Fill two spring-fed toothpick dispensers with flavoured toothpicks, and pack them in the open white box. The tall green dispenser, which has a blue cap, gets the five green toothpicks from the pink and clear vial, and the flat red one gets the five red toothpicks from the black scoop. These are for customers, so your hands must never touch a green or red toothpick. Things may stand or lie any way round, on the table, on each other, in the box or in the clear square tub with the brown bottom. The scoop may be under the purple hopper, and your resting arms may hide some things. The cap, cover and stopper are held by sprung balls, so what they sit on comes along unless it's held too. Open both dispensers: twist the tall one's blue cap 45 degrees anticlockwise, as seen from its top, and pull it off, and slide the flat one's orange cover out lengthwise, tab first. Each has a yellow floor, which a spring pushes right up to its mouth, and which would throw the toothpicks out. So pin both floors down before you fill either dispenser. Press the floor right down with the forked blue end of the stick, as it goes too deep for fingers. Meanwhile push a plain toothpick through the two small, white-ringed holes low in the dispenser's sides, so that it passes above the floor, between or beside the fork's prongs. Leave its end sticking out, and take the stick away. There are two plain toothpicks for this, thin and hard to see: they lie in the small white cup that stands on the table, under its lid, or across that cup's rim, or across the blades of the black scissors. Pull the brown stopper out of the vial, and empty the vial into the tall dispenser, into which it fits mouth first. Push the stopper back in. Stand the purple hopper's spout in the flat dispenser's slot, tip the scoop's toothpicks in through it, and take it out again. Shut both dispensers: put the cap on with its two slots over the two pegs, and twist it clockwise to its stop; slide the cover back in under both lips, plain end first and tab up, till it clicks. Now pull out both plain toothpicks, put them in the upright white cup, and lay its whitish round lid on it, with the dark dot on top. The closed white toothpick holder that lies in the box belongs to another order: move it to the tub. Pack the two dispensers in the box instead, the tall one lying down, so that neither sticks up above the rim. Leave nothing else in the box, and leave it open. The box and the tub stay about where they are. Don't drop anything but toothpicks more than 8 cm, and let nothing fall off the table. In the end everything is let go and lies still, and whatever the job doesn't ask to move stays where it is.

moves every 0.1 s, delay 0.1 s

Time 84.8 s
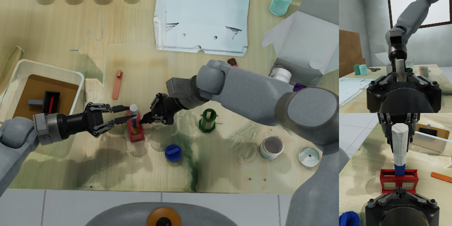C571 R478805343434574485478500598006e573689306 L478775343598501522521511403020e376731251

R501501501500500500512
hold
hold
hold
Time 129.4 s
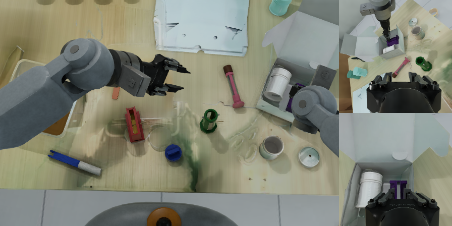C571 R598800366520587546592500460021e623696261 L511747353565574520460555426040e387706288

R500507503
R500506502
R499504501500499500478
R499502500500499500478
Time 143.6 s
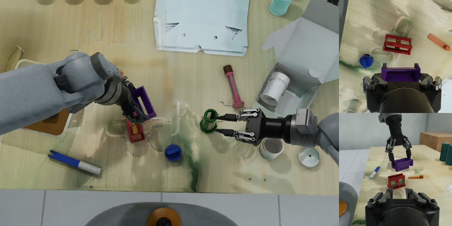C571 R528771332409538519521500598029e627703242 L481778346532594513466498594084e389666293

L487511491502509507490
L491510494501506504490e515478505
L494510495500504503490e519476507
L491509499501503504490
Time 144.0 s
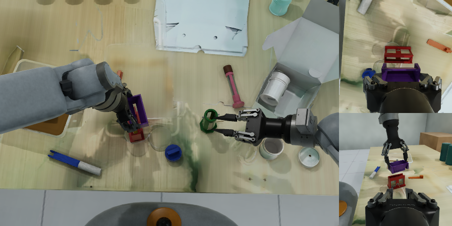C571 R528771332409538519521500598029e627703242 L478783343526596512477495597084e394660295

L492508500501501503490
L495507500501501502490e512488504
L497507498e515485505
L494506499500502502490
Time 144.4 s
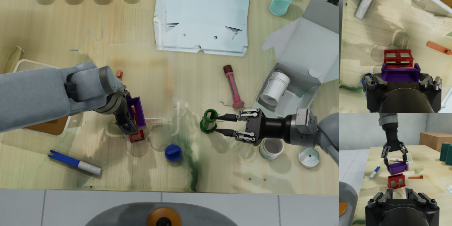C571 R528771332409538519521500598029e627703242 L477785342525596512479493598084e398656297

L494506499
L496505500500501502490
L497503501e508493502
L497502501e507493501
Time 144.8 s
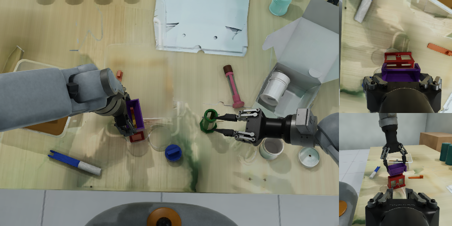C571 R528771332409538519521500598029e627703242 L476787342524596511481494598084e400654297

L496500502
L497500502
L498500501
L498500501
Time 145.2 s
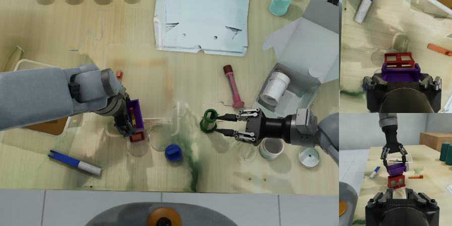C571 R528771332409538519521500598029e627703242 L476787342523597511480493598084e401653298

L498500501
L498500501
L498500501
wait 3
L499502501
L499503500500499501490
L499505499
L501505498e511494504
L501505499e513492504
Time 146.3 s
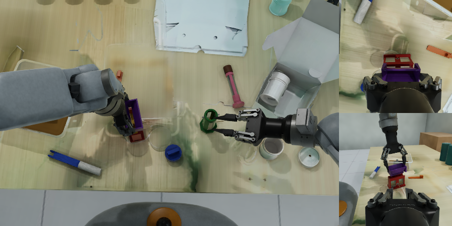C571 R528771332409538519521500598029e627703242 L476788342523597511479493598084e403653298

L499504501
L498504500
L500504499
L500504498
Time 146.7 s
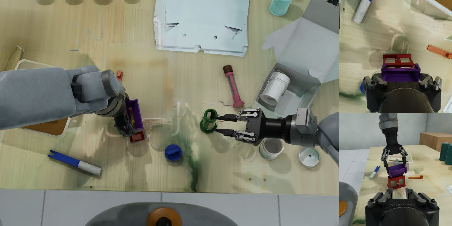C571 R528771332409538519521500598029e627703242 L475789342522597512479493598084e405651299

L501503499e506497502
Le506496501
hold
hold
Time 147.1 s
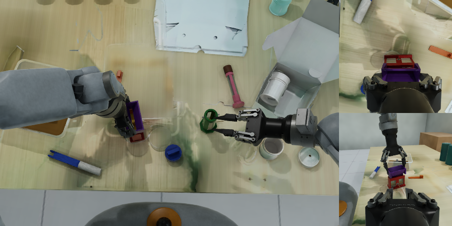C571 R528771332409538519521500598029e627703242 L475790342522597512480493598084e406651300

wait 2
L500502500
L500504499
L500505499
L500504497
L500502496
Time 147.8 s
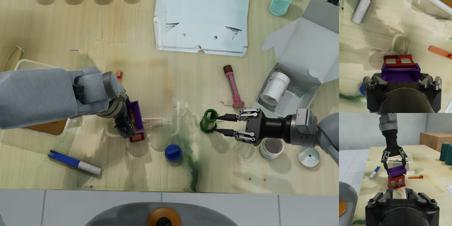C571 R528771332409538519521500598029e627703242 L475791342522597512479493598084e407651300

L500502495e505496501
L500502496e506496501
L500502498
L500503499
